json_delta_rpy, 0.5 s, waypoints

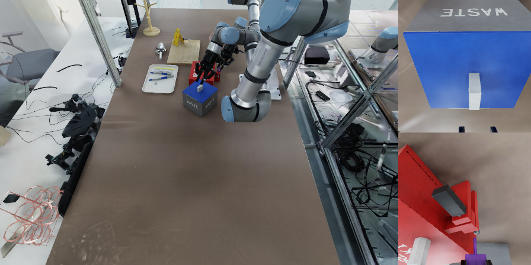R 274 -54 123, 40 58 -71, -83 55 -3, 25. L 406 184 205, 41 53 -74, -79 61 0, 30. Camera 377 1125 1005, 2 -58 -81, -100 -3 0

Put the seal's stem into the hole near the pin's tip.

{"right": {"position": {"x": 0.0, "y": -0.1, "z": -5.7}, "rotation": {"roll": 0.2, "pitch": 0.1, "yaw": 0.0}, "grip": 0.00}, "left": {"position": {"x": -0.1, "y": 0.0, "z": -0.2}, "rotation": {"roll": 0.0, "pitch": -0.1, "yaw": -0.1}}}
